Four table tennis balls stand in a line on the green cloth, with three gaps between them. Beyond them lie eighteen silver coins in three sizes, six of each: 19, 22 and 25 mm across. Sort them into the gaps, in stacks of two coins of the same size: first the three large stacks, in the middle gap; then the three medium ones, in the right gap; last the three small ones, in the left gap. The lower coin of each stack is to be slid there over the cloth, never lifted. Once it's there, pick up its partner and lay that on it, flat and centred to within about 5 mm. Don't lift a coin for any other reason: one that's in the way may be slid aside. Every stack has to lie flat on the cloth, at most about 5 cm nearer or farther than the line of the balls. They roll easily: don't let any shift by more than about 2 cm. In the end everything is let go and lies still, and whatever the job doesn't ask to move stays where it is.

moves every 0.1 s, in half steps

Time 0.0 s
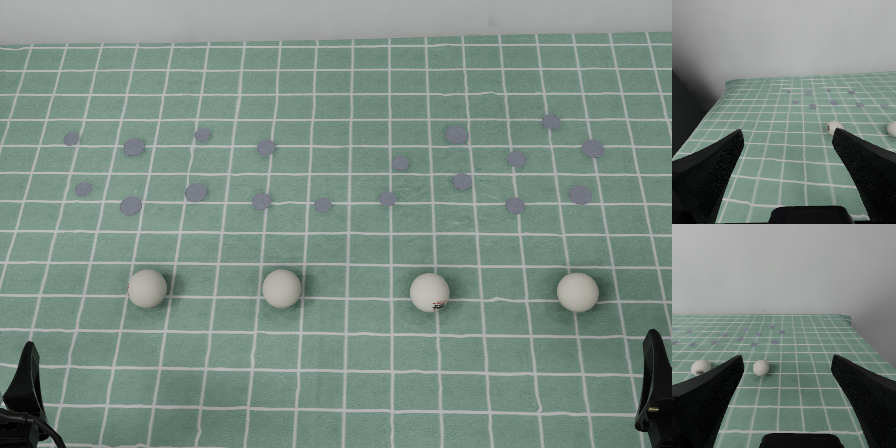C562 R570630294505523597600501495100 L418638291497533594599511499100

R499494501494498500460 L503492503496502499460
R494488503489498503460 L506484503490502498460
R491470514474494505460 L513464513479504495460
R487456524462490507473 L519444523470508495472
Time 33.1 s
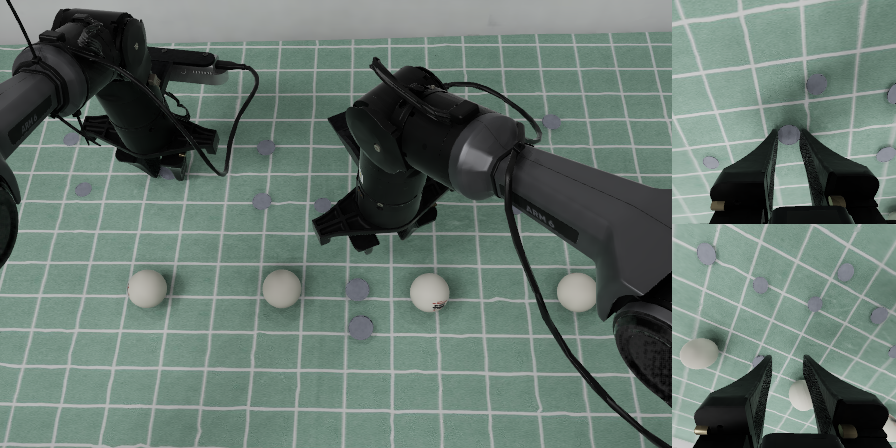C562 R505661335497599511593498536036 L445671356508599508597494478024

R553470569506510503500 L550500463500508500500
R554474570503512503500 L550496460499508499500
R551482564501510501500 L549498458499508499500
R553484563501510501500 L547502457499510499500
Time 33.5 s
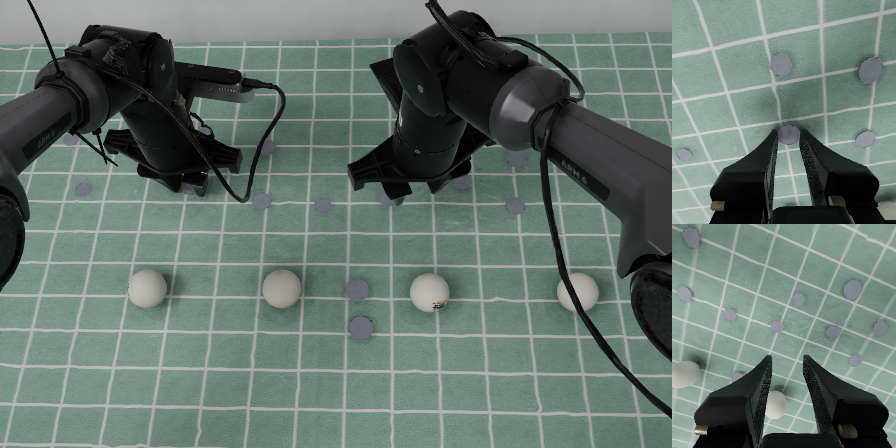C562 R514658347497599514596498529036 L452671351508599507596494473024

R553486563501510501500 L550506457500510500500
R549488559501510501500 L547502460500510500500
R549490562503512503500 L552506455499510499500
R551494564503512503500 L554510453499510499500
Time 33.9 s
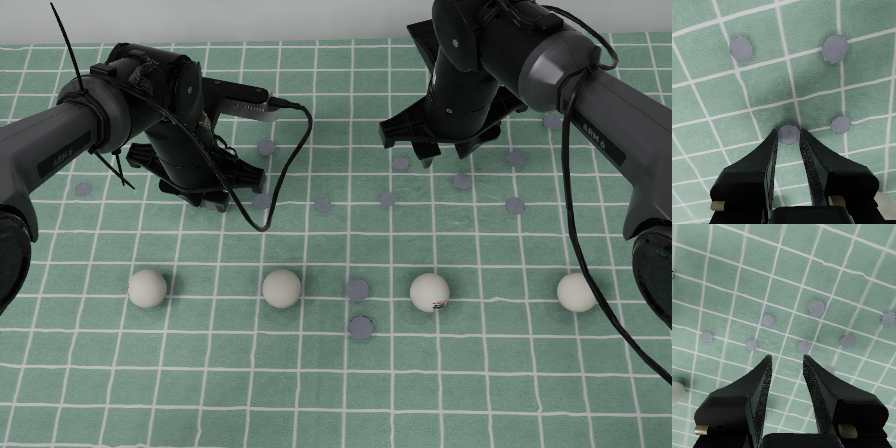C562 R522656357498599516597498523036 L459671346509599508595494468024

R544498554503510503500 L547512460499508499500
R543496550501510501500 L554510456497510500500
R540496550500508503500 L563512450497512500500
R536498546500508503500 L573510446494514500500
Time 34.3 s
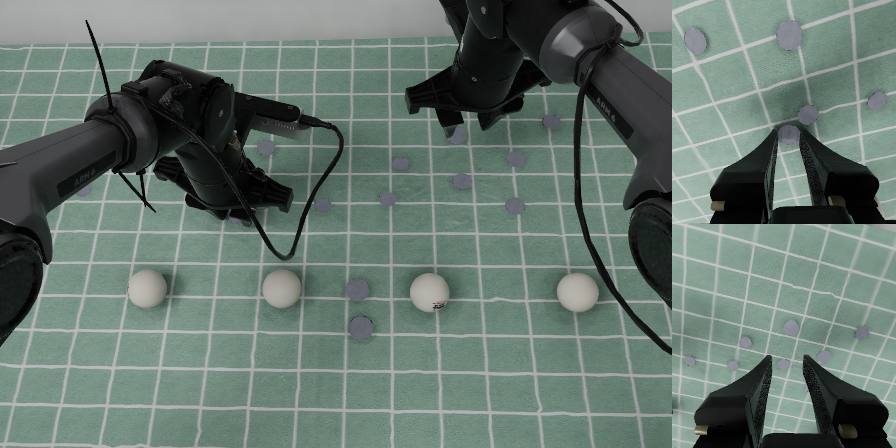C562 R530657366499598518599498517036 L467671341510599509593494463024

R536500540500506503500 L577512447494516500500
R525500529500506503500 L579516449496516501500
R518500521 L579518452496514501500
R508498511 L578520454496514501500
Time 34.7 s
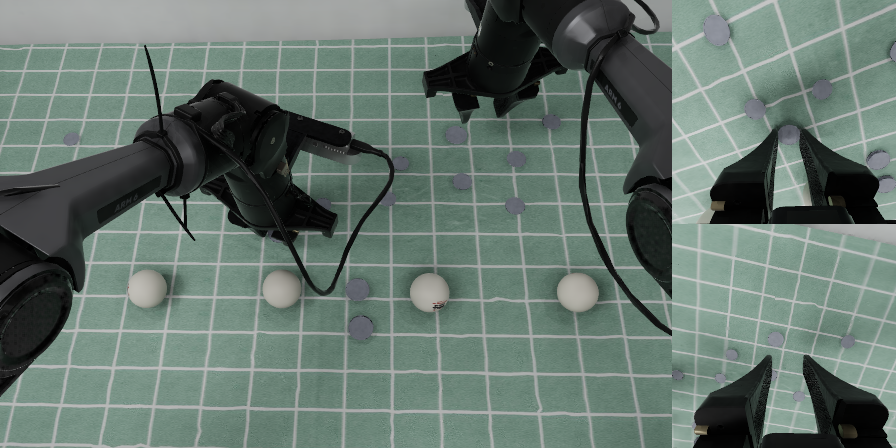C562 R534658371500598518599498514036 L478671335511599508589494455024

R506496506 L580522456496514501500
R503494503 L576518457494512500500
R501494501 L567514460493512501500
R501496501 L556510463493510504500
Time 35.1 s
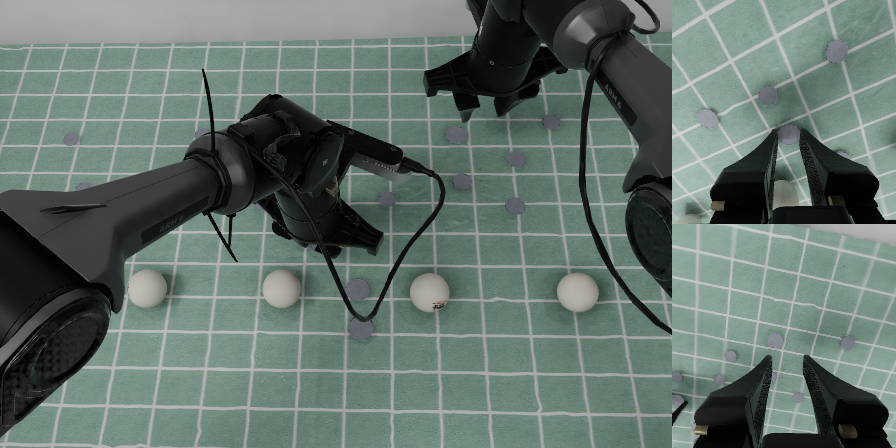C562 R534658371499598518599498514036 L489671332512599509586494450024

R501498501 L546510467493508504500
R503500503 L537506469494506503500
R501504501 L530510474496504501500
R501504501 L526508478496504501500
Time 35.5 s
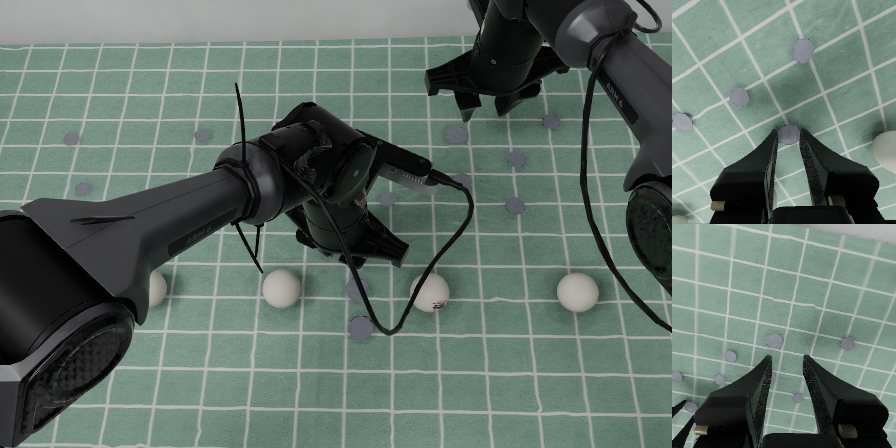C562 R534658371499598518599499514036 L495671329512599508584494447024

R500506500 L523510481496504501500
R500506500 L520508480496504501500
R500506500 L520508480
R500508500 L523508481
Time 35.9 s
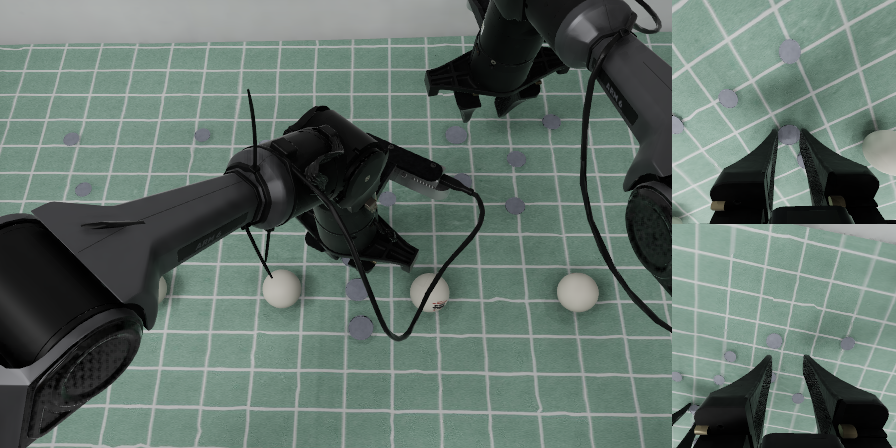C562 R534659371499598518599499514036 L497671328512599507584494445024

R500508500 L520506480496504501500
R500508500 L514506483
R500510500 L510506487
R500514500 L507504487
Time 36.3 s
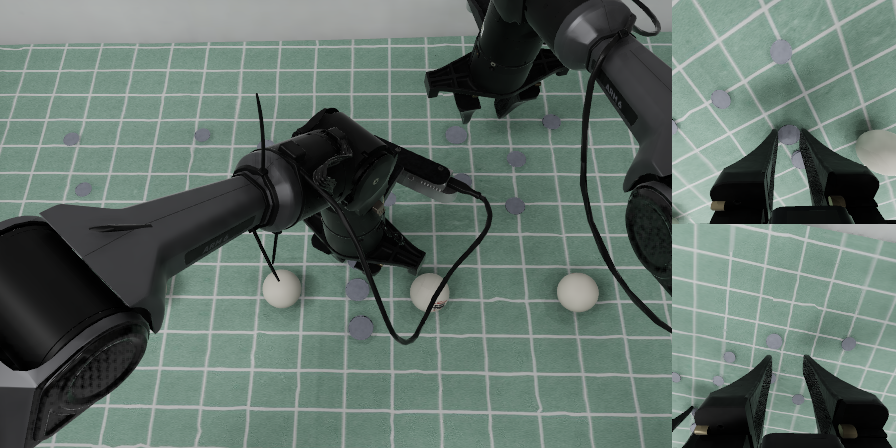C562 R534659371499598518599499514036 L499671327512599507583494445024

R501514501 L507504487
R500500500 L500500500500500500500
R500500500 L500500500
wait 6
L499500496
L499500493
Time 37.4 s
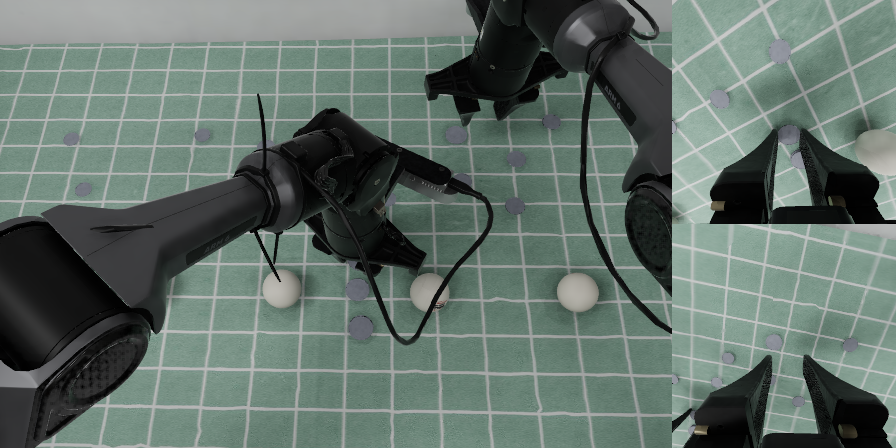C562 R534660371499598518599499514036 L499671327512599507583494445024

L499500493500500500514
L499500493499500501510
L499500493
L500500500
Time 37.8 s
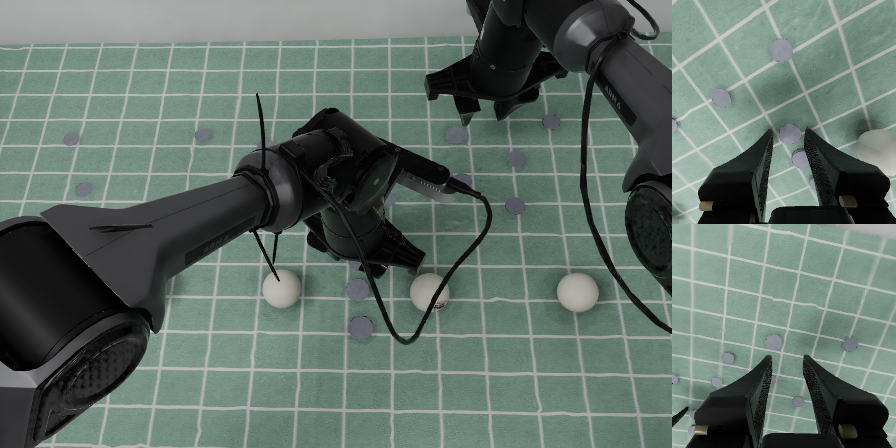C562 R534660371499598518599499514036 L499671327511599507583494445035

L500500500
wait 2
R493506501 L499490499
R487510504 L499478499
R476524507500498500500 L476458510500496500500
R465536509500496500500 L453438518501492499500
R466532511 L413430540504484496500
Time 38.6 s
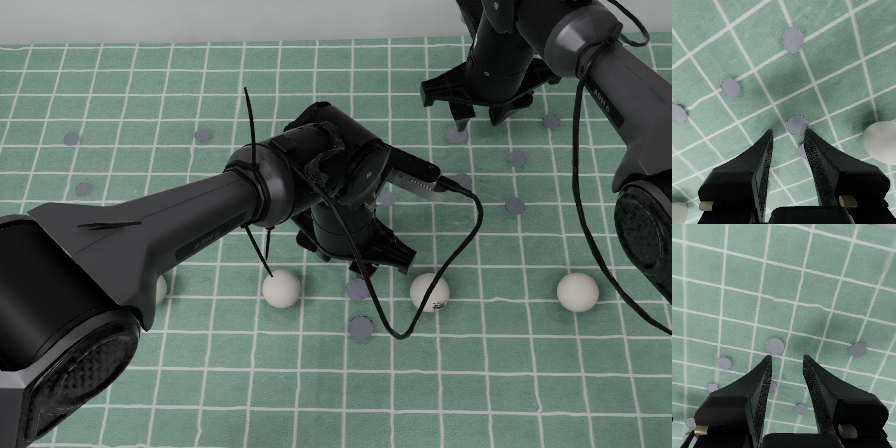C562 R533665372499599516599499515036 L494668327509599505585495448035

R469524508 L380426560510478493500
R477510508 L359440570510474493500
R484500507 L352452571510472493500
R489496505 L359462567513474493500
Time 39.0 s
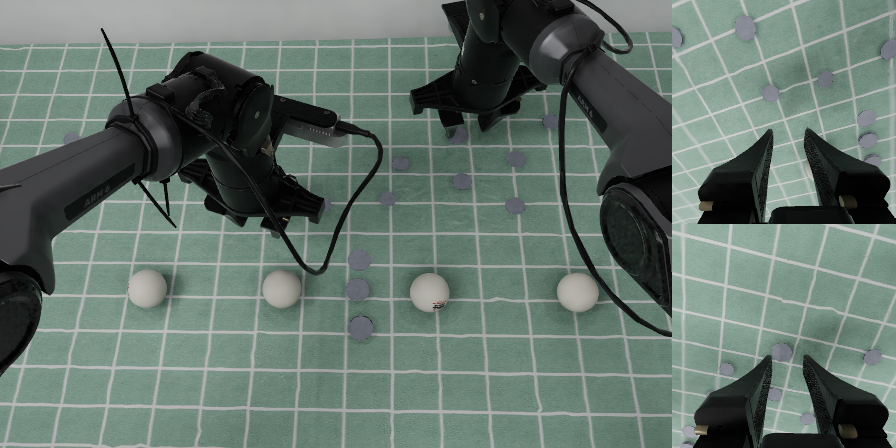C562 R531667372499599516599499516036 L470662335508599506592495462035

R489496505 L367468567514476492500
R489496505 L392472561516482493500
R489496505 L410476554514486495500
R491498503 L440478542513490496500
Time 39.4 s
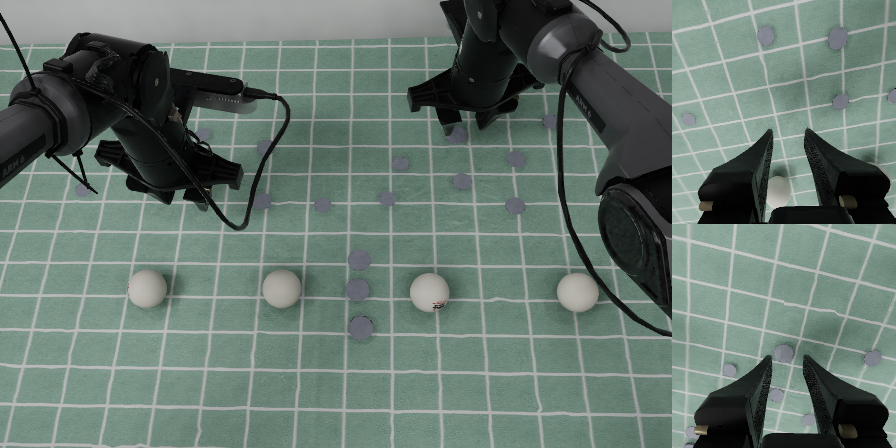C562 R530667373498599517599499515036 L452662343508599510596495473035

R493500501 L463480531513494496500
L483480522510496496500
L493480518510498496500
L497478517510500496500
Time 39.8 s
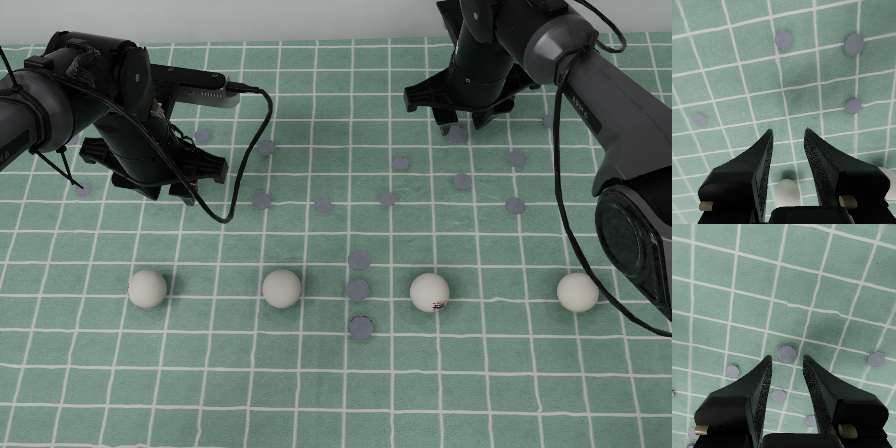C562 R529667373498598517599499515036 L449662344509599511597494474035

L498478516509500497500
L498478516509500497500
L498478516509500497500
L500480514509500497500
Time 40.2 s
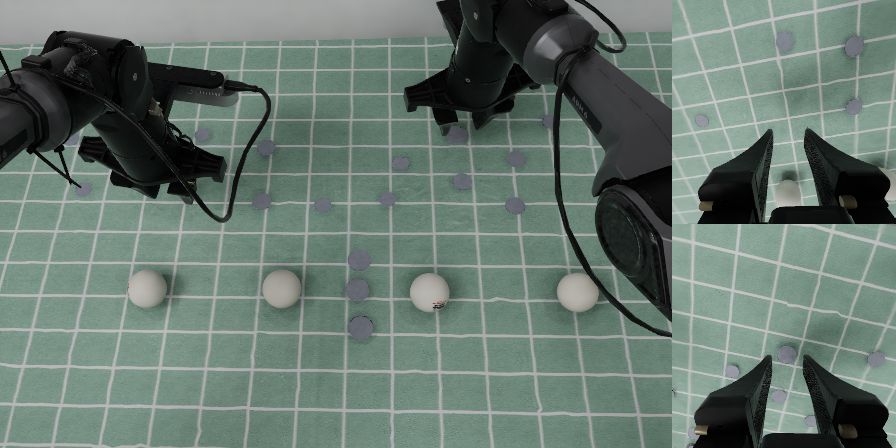C562 R529667373498598517599499515036 L449662344509599512596494474035

L500482511506500497500
L501486510
L501490507
L500494503
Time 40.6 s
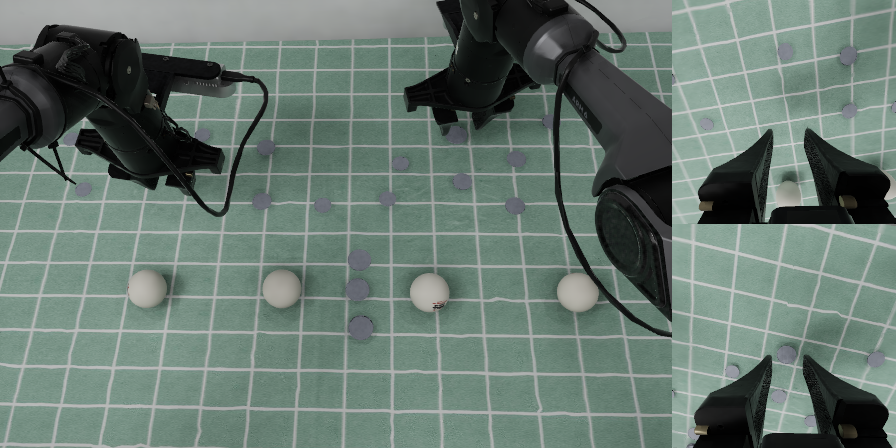C562 R529667373498598517599499515036 L449660346510598514596494474035

hold
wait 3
R501512499
R499522499
R499530496
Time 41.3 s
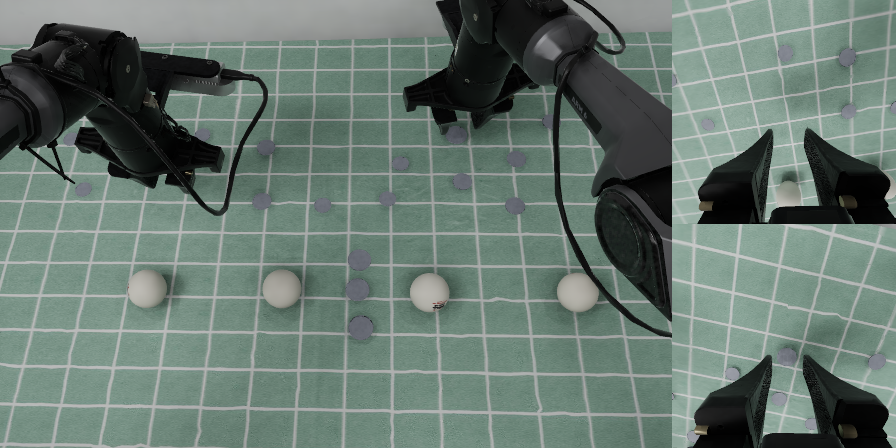C562 R529668374498598518599499515036 L449660346510598515596494474035

R499538493
R500534494
R500526494
R501516496
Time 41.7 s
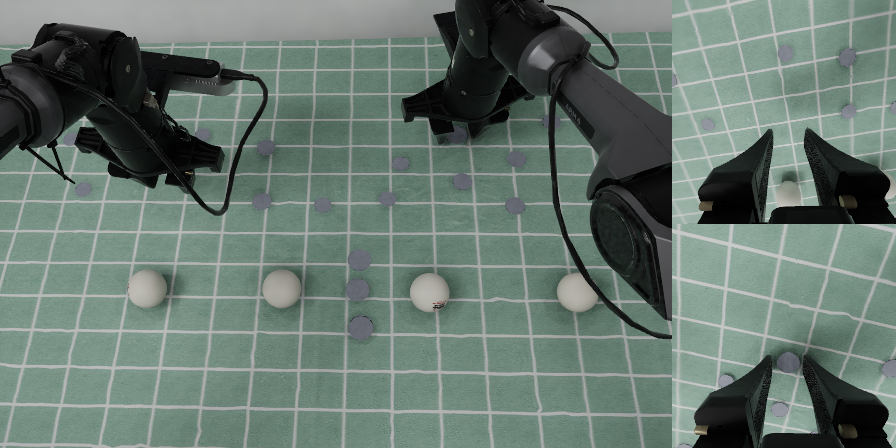C562 R529672373498598518599500515036 L449660346510598515596494474035

R503510494
R503508494
R503508494
R503508494
R503508494
R503508494
R503508494
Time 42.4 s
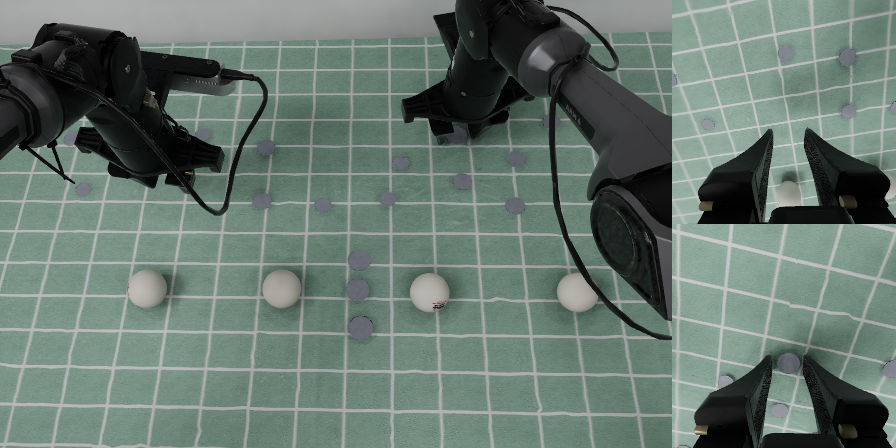C562 R529672373497598519599500515036 L449660346510598515596494474035

R501508496
R501506496
R501506496
R501506496
R501506496
R501506496496498499482
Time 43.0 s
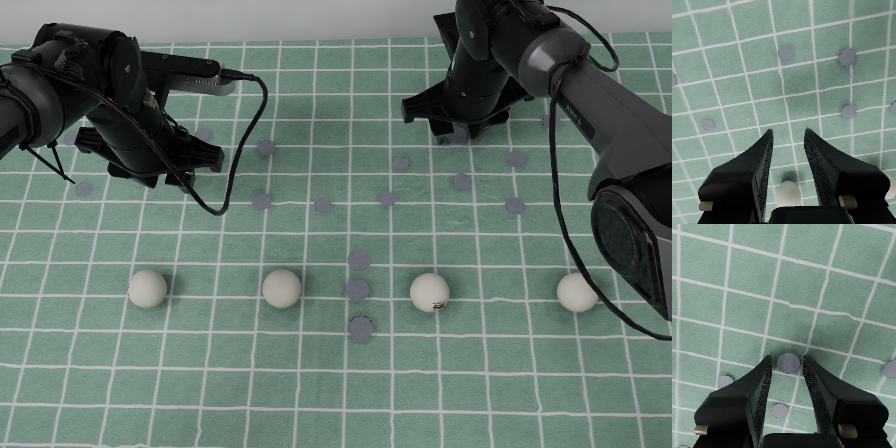C562 R528672373497598519599500515031 L449660346510598515596494474035

R501506496496498499482
R504506496497498497491
R503506497499500499493
R501504499499500499493
R503504497497500500493
R503492497
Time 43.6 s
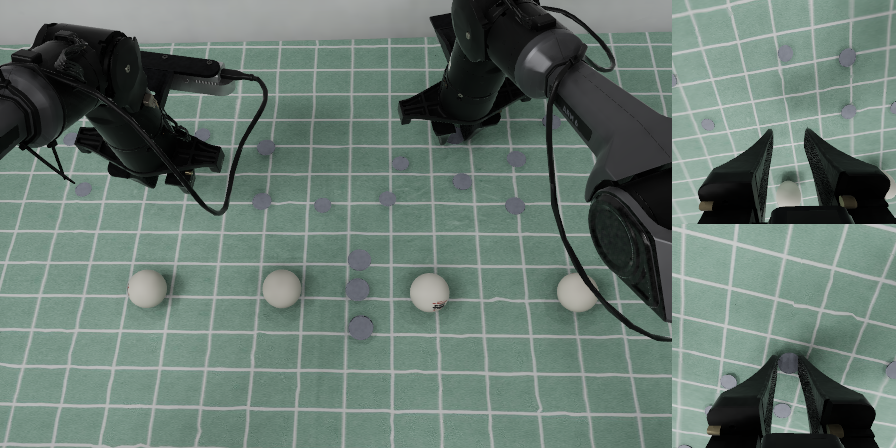C562 R528672373497598519599500516025 L449660346510598515596494474035

R501480499
R490460484499498499490
R478438469500494500490
R450430437501488501504
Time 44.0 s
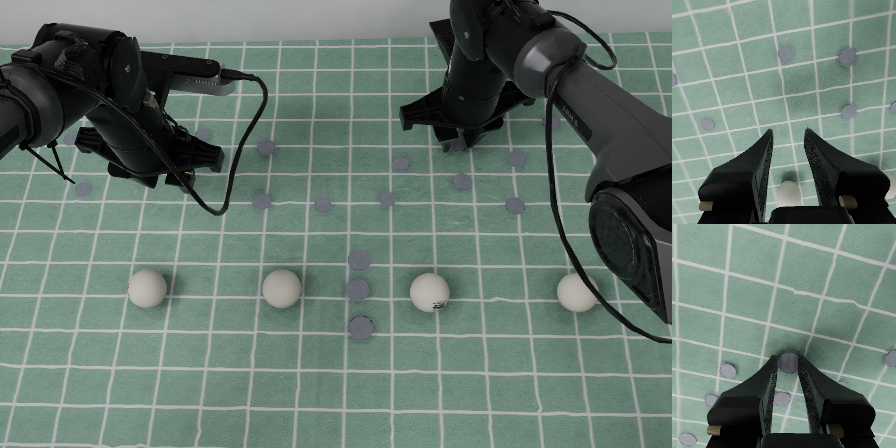C562 R528671370499599514599498517025 L449660346510598515596494474035

R421424413507482504500
R400432394510478504500
R393444390513476507490
R395458395513478507490
